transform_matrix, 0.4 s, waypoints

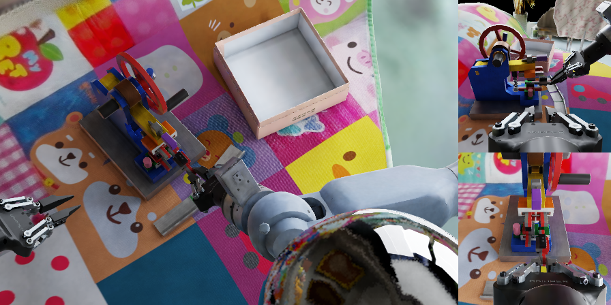R 425 -6 72, 68 22 -70, 30 -95 0, 10. L 415 197 170, 24 -82 -53, -96 -28 0, 19. Camera 33 93 1113, 35 -15 -92, -40 -92 0
right matrix: 0.664 0.305 0.683 0.425 0.216 -0.952 0.215 -0.006 0.716 0.004 -0.698 0.072; gripper: 0.010
left matrix: 0.146 -0.961 0.236 0.415 -0.507 -0.277 -0.816 0.197 0.850 -0.001 -0.528 0.170; gripper: 0.019

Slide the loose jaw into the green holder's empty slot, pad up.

right matrix: 0.668 0.304 0.679 0.431 0.216 -0.953 0.214 -0.004 0.712 0.004 -0.702 0.068; gripper: 0.000
left matrix: 0.144 -0.961 0.235 0.415 -0.507 -0.276 -0.816 0.197 0.850 -0.002 -0.528 0.170
